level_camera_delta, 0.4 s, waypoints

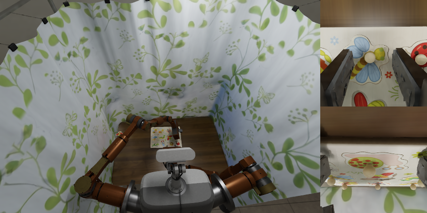R 75 1274 535, -2 71 71, -100 0 -3, 65. L 143 1234 630, 29 96 0, 3 -1 -100, 27. Camera 1298, -2 78 62, 100 2 0

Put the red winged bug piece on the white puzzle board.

R500502498498501500499 L501418502500499499499
